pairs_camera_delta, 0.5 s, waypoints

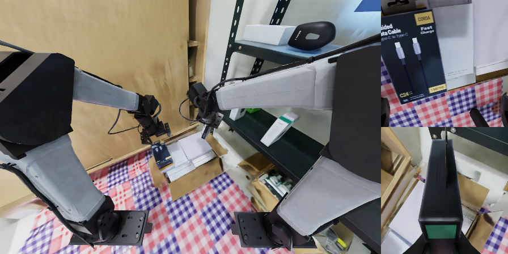R 101 -31 534, 25 12 96, 86 42 -28, 16. L -161 64 569, 19 61 77, 92 -39 8, 98. Camera 863, 0 -70 -72

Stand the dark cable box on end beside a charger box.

R: position x=+63 y=-49 z=-27 rotation rx=+16.0 ry=+26.8 rz=+4.2 grip=-16 | L: position x=-15 y=+18 z=+19 rotation rx=-4.2 ry=-12.6 rz=-0.4 grip=+1
